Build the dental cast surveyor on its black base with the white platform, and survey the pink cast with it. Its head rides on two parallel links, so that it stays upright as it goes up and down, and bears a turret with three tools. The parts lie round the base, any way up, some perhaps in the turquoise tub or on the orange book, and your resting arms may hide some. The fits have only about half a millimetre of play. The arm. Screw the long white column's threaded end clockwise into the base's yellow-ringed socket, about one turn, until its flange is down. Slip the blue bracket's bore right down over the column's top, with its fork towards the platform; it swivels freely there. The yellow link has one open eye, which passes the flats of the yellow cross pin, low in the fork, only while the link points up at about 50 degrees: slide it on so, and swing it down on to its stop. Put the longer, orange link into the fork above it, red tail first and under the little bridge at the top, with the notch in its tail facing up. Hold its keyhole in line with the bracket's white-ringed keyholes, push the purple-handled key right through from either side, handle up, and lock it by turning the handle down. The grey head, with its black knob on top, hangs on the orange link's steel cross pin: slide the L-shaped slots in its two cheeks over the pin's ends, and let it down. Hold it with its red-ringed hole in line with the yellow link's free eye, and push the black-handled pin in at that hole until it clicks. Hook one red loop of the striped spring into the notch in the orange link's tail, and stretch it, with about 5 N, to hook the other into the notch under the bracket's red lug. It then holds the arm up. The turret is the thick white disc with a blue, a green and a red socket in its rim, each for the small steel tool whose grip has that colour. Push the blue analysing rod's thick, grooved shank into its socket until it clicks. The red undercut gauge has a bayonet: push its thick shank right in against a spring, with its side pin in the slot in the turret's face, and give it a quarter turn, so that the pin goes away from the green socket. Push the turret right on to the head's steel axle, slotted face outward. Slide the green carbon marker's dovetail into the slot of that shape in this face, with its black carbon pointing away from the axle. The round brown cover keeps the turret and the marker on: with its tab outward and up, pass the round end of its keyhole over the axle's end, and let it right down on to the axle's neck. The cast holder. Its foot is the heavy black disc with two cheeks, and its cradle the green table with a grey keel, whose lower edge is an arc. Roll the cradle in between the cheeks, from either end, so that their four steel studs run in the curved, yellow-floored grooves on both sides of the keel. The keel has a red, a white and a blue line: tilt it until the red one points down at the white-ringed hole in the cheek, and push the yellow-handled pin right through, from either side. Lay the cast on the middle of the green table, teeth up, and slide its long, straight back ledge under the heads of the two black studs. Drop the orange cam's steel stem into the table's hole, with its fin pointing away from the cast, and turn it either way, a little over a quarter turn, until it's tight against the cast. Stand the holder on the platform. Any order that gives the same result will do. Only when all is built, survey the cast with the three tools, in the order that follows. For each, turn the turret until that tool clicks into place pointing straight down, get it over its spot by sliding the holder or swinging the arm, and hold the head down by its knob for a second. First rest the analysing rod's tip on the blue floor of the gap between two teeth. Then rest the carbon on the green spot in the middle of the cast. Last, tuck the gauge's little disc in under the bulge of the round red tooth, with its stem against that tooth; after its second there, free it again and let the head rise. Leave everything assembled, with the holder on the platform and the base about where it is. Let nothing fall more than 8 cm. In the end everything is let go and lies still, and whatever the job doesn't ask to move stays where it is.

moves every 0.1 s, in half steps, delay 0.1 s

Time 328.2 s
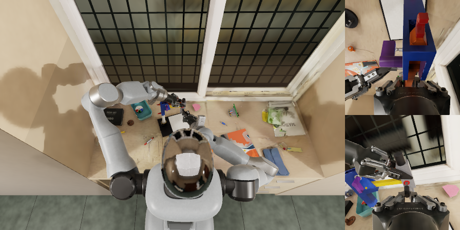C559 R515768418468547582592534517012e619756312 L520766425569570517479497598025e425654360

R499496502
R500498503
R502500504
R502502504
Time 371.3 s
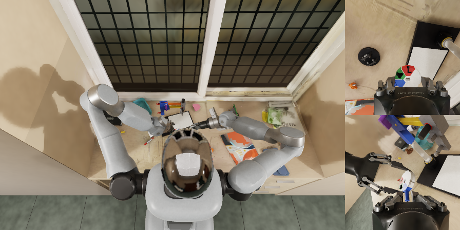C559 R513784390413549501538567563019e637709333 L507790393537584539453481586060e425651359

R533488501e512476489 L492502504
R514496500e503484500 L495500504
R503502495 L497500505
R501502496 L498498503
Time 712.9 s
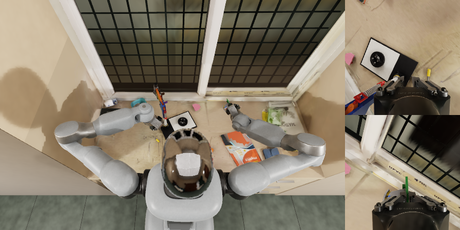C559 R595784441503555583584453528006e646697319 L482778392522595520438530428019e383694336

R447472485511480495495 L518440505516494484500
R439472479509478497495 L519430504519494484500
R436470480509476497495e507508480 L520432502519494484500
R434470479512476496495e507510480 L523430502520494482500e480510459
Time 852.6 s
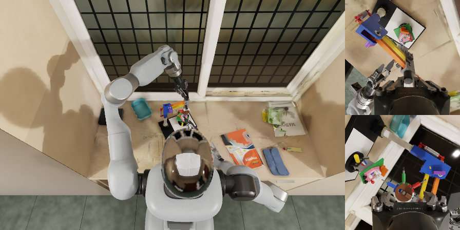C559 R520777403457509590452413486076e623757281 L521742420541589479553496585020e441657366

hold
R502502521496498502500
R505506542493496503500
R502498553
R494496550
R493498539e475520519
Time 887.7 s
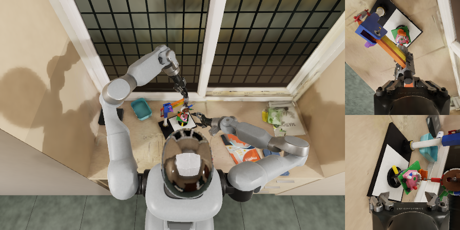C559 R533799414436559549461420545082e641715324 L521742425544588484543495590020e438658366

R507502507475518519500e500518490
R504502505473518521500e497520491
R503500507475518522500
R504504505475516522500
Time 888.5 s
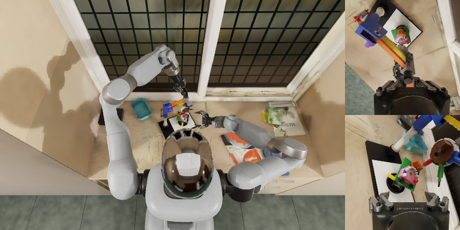C559 R533799415429556543500439579082e640719322 L521742425544588484543495590020e438658366

R503504507473514521500
R503504507474512523500
R503504507474510523500e491524499
R504506508472510522500
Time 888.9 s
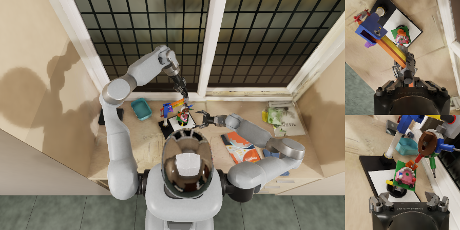C559 R533799416425553539515455588082e639721323 L521742425544588484543495590020e438658366

R503502509473508525500
R501504508474504526500
R506508509474502526500
R503506509478496528500
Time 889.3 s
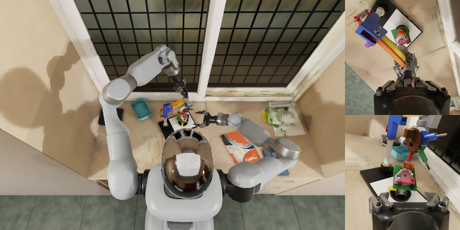C559 R533798416416544531525481595082e635727325 L521742425544588484543495590020e438658366

R504508512482492529500
R495512514488488528500
R487516515491486528500
R481516516495494514500
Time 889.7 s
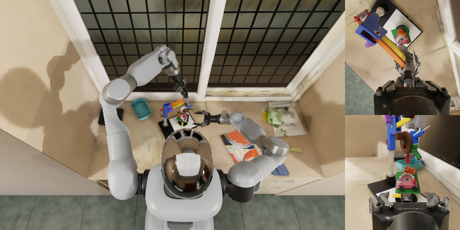C559 R532798417406528518519498598082e628734331 L521742425544588484543495590020e438658366

R483514517
R486504510e488514499
R484504506e488514499
R487502505
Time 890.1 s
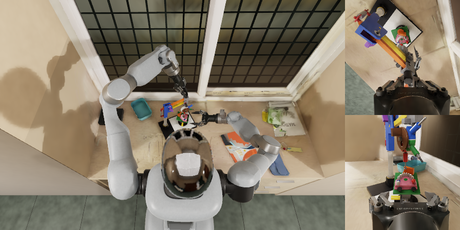C559 R528801419405525517517500598082e621738334 L521742425544588484543495590020e438658366

R488502504
R489502505
R488502504
R491502503
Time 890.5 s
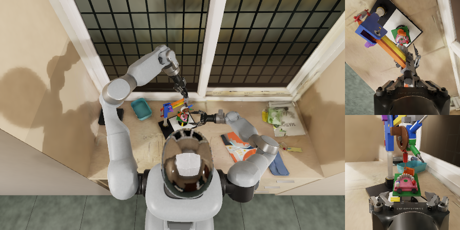C559 R526801419405525517518500598082e620740335 L521742425544588484543495590020e438658366

R496502502
hold
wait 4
R491502503
R483502503
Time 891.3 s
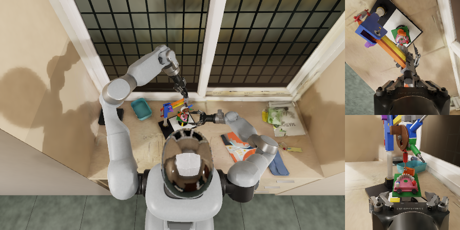C559 R525801420405525517518500598082e620740335 L521742425544588484543495590020e438658366

R482500502
R486500502
R486500502
R486500502
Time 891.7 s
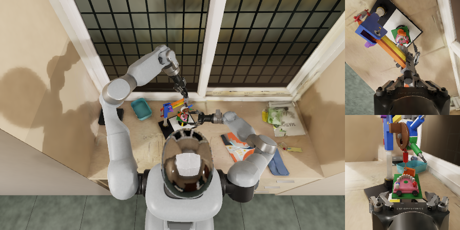C559 R521802420405525517518500598082e618741336 L521742425544588484543495590020e438658366

R488500504
R488500504
R491500503
hold
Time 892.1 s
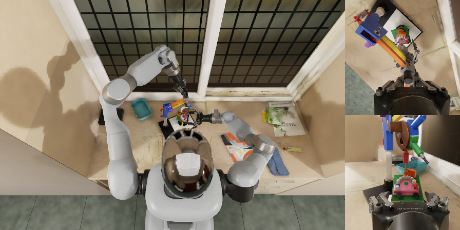C559 R519803420405525517518500598082e617741337 L521742425544588484543495590020e438658366

hold
hold
hold
R502498501499500502460
R500500500499500502460
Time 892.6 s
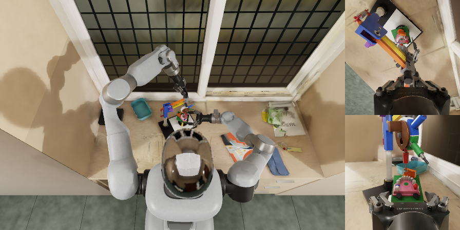C559 R519803421405525517518500598082e617741337 L521742425544588484543495590020e438658366

R500500500500500500460
R500498500500500500460
R500498500500500500460
R500498500500500500460
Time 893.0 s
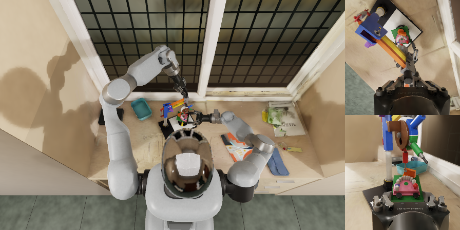C559 R519803421405525517518500598070e616741337 L521742425544588484543495590020e438658366

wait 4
R492500497
R485500494
R480500493
R480500491
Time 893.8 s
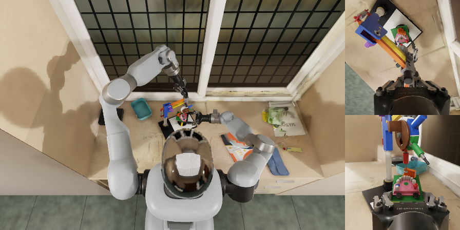C559 R517803421405525518518500598070e617741337 L521742425544588484543495590020e438658366

R481500492
R482500490
R481500492
R481500492
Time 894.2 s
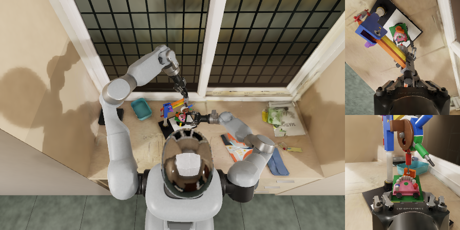C559 R515803420405525518518500598070e617742337 L521742425544588484543495590020e438658366

R484500491
R490500493
R492500494
R495500497
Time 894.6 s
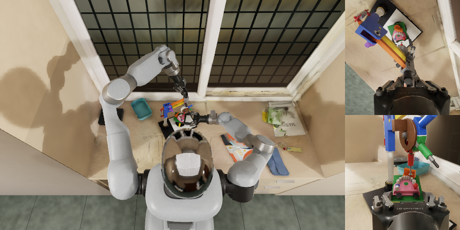C559 R514803419405525518518500598070e616742337 L521742425544588484543495590020e438658366

R495500497
R495500497
R495500497
R495500497
R495500497
R495500497
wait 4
L500496497502502497490
L499492494502504494490
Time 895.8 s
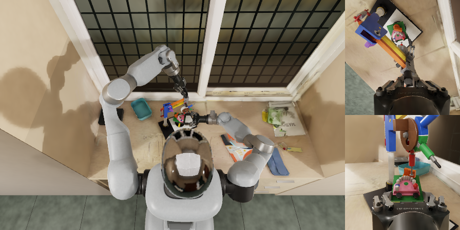C559 R513803419405525517518500598070e616742337 L521742424544588484543495590020e438658366

L502500497
L506510499500502500490
L504516501
L504510501
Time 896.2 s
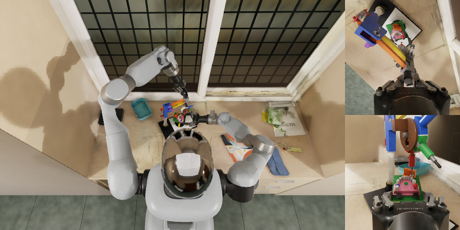C559 R513803419405525517518500598070e616742337 L521742424545588483544494589020e437658366

L503510502499500502490
L503514502
L504516501
L504514501
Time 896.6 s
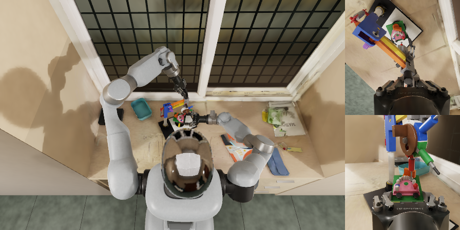C559 R513803419405525517518500598070e616742337 L521744424545588483544495589020e438659367

L503510500
L503506500
hold
hold
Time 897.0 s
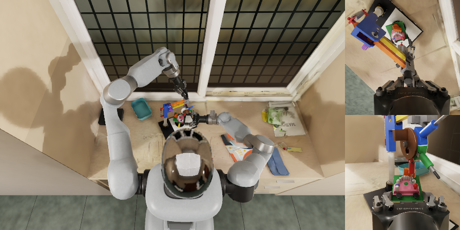C559 R513803419405525517518500598070e616742337 L521746424545588483544495590020e439660367

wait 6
L502504501499500502490
L500508503
L500508503
L499508502
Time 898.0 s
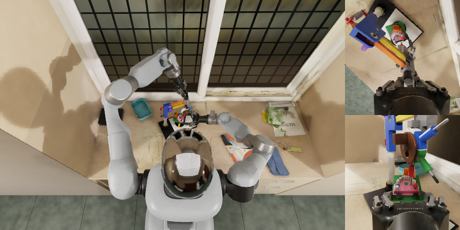C559 R513803419405525517518500598070e616742337 L522747424544588482545496589020e439661368

L499510502
L499510502
L499510502500498500490
L499510502
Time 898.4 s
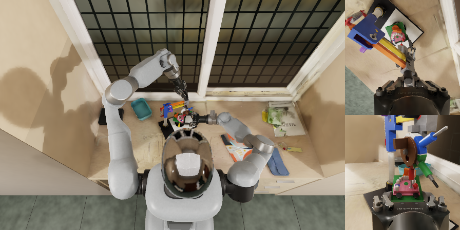C559 R513803419405525517518500598070e616742337 L521749425544588482545496589020e440662368

L499506502
hold
hold
hold
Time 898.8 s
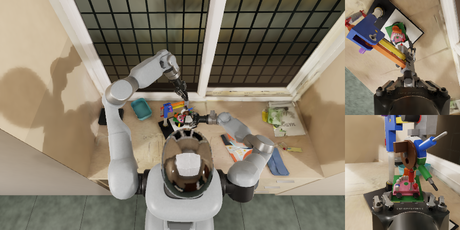C559 R513803419405525517518500598070e616742337 L521750425544588482544496590020e440662368

L499502502
L502504501
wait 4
L500500503
L499500504500496500490
L498500506
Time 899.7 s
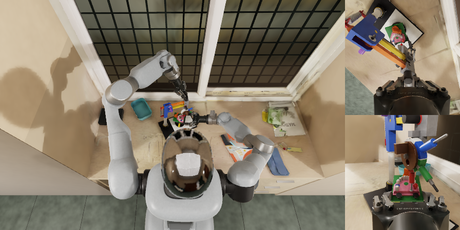C559 R513803419405525517518500598070e616742337 L521751425544588483543496590020e439662368

L499500504500496500490
L498498506
L498498506501496498490
L498498506501494498490
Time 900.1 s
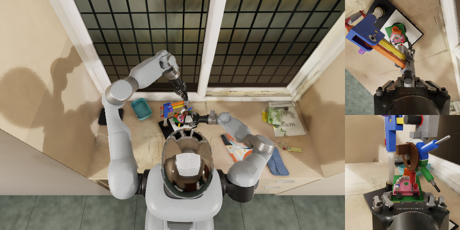C559 R513803419405525517518500598070e616742337 L521751426544588484541496591020e439662368

L498498506
L499496504500496500490
L498496506
L499496504
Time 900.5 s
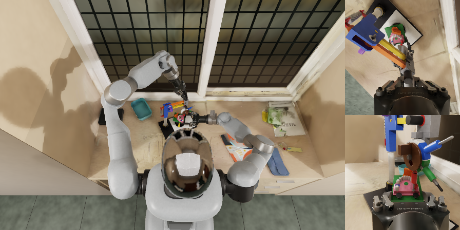C559 R513803419405525517518500598070e616742337 L521751426545588485539496592020e438662368

L498496503
L499498502
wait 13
L499498502
hold
L500496503
L500496503
hold
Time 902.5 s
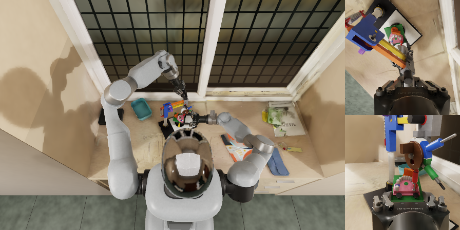C559 R513803419405525517518500598070e616742337 L521750427545588486538496593020e438662368

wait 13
R502500501
R503500500 L500502500
R504500498
R506500499
R506500499
R507500500
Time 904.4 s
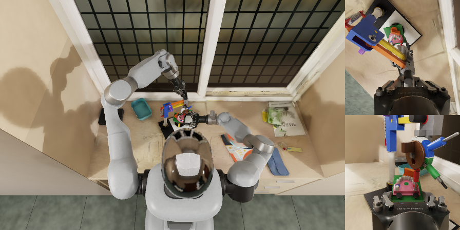C559 R513803419405525517518500598070e616742336 L521750427545588486538496592020e438662368

R507500500
R506500502
R506500502
R504500501
R504500501
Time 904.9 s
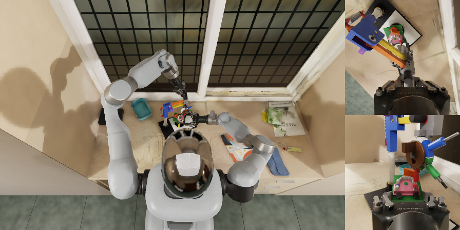C559 R513803418405525517518500598070e616742336 L521750427545588486538496592020e438662368

R504500501
R504500501
R506500502
R503500502
R503500502
R503500502
R503500502
R503500502
R503500502
R503500502
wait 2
R500500503 L501500498
L502500497
R498500503 L502500494500504500490
R497500505 L502500494
R498500503 L503498492500506500490
R496500502 L504498491500508500490
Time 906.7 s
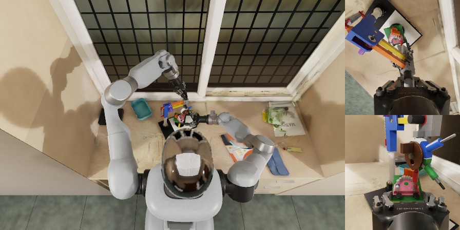C559 R513803418405525517518500598070e616742336 L521751427545588485540496592020e439662368

R496500502 L504498491500506500490
R496500502 L503498492500506500490
R496500502 L504498491498506499490
L504498491498506499490
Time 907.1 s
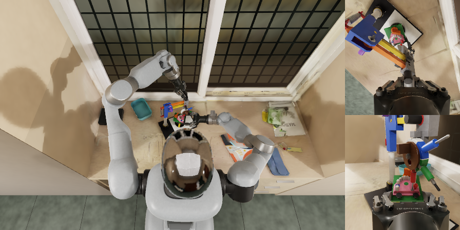C559 R513803419405525517518500598070e616742336 L521751425544588483544495590020e439662368

L504498491500506500490
L504498491500506500490
L503498492
L502498494
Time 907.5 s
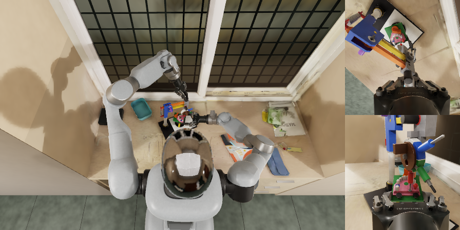C559 R513803419405525517518500598070e616742337 L522751424543588482547495588020e440662368

L501498496
L501498496
L502498497
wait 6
L501490498
L503484500
L502480501
L500480503
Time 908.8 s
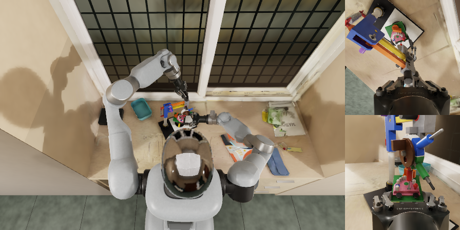C559 R513803419405525517518500598070e616742337 L522749424543588481548496588020e440662368

L499474502
L499470502
L497468500
L494470501
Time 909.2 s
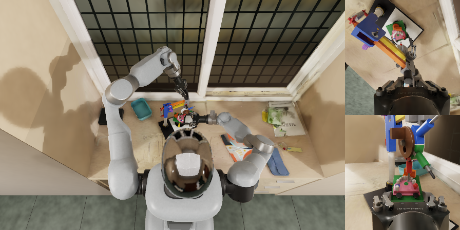C559 R513803419405525517518500598070e616742337 L522744423543588481548496588020e440660368

L497480500
L499490502
L500496503
L500496503
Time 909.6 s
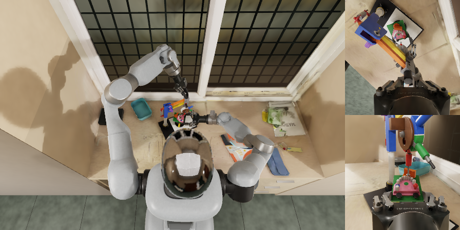C559 R513803419405525517518500598070e616742337 L521742423543588481548496588020e440658367

L499496502
L499496502
L500496503
L500496503
L499496502
L499496502
L500496503
L500496503
L500496503
R500500500500500500514 L500496503500498500514
R500500500500500500513 L499496502500498500513
R500500500500500500511 L499498502500500500511
L490506500
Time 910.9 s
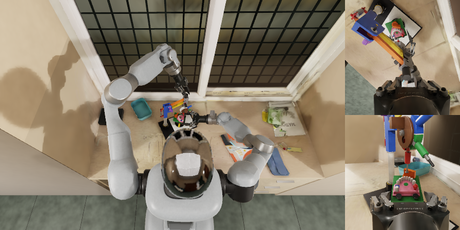C559 R513802419405525517518500598078e616742337 L523740424544588481547495588028e440658367

L490508498
L490508498
L490508498
L490508498
L490508498
L490508498
L491506499
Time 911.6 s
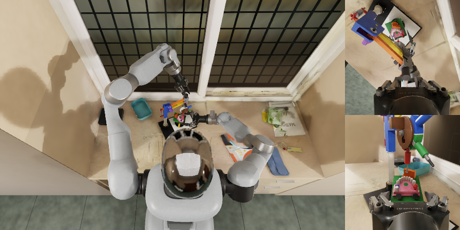C559 R513802419405525517518500598081e616742337 L523740424544588481548495588031e440658367

L493504500
L496502499
L496502499
L496502499
L496502502
L496502502
L496502502
L496502499
L496502499
L497502500
L496502502
R523494494 L485480507
R548488490 L475458512
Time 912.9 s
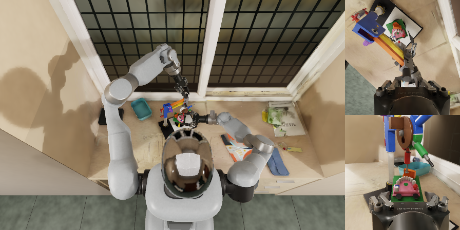C559 R513802419405525517518500598081e616742337 L522740423544588481548495588031e440658367

R560486491 L473446518
R549488493 L477452516
R535488492 L482464512
R519492494 L490478508
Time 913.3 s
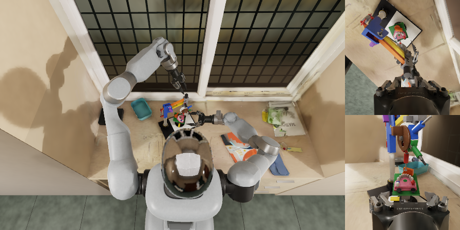C559 R523800417405525517518500598081e622739333 L517732425543588481548496588031e440656366

R507496497 L491482506
L491482506
L490480508
L491482506
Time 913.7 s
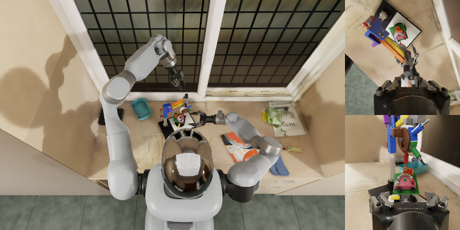C559 R525799417405525517518500598081e623739333 L516728426543588481548496588031e440655365

L495484504
L495486504
L494486505
L495486504
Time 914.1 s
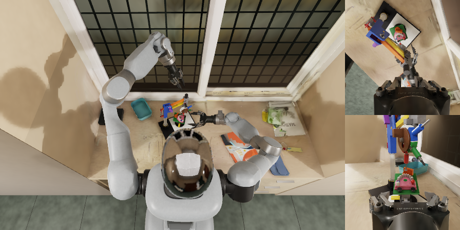C559 R525799417405525517518500598081e623739333 L514726427543588481548496588031e440655365

L493492503
L494498501
hold
hold
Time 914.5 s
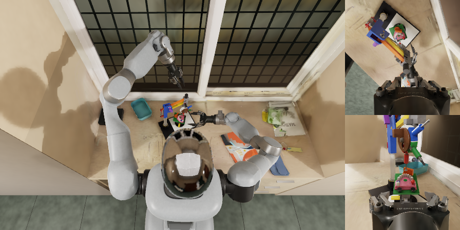C559 R525799417405525517518500598081e623739333 L514724427544588481548495588031e441653364

hold
hold
hold
hold
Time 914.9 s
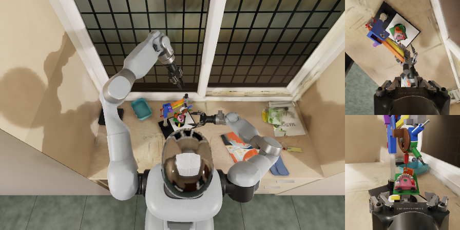C559 R525799417405525517518500598081e623739333 L514724427543588481548495588031e441653364

hold
hold
hold
hold
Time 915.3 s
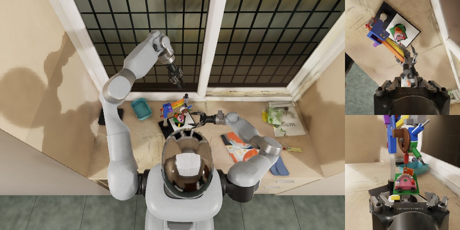C559 R525799417405525517518500598081e623739333 L514724427543588481548495588031e441653364

hold
hold
hold
hold
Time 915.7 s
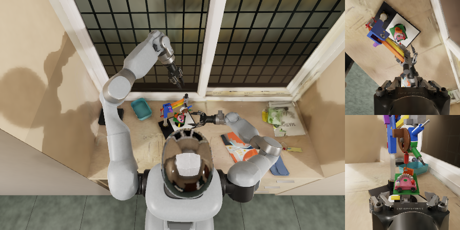C559 R525799417405525517518500598081e623739333 L514724427543588481548495588031e441653364

done
